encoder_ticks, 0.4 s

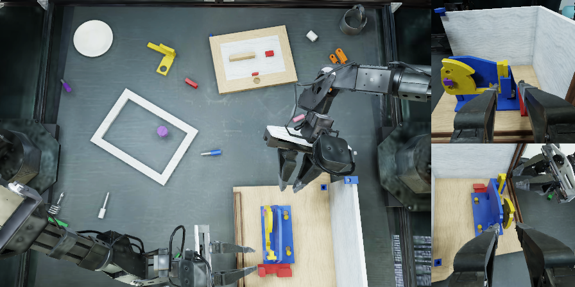R joints -22 -2 34 60 77 -137, -62 -135 172, -80 23 -55, 12 97 23, 18. L joints -35 34 21 -48 -59 26, -201 -66 103, 7 -99 -10, -100 -7 -1, 24. Camera -122 3 857, 20 0 -98, 1 -100 0
1798,2022,2438,2726,2919,494,18,1650,2431,2293,1505,1377,2341,24

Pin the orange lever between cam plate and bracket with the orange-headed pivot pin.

1798,2022,2438,2726,2919,494,18,1651,2413,2301,1504,1370,2341,22
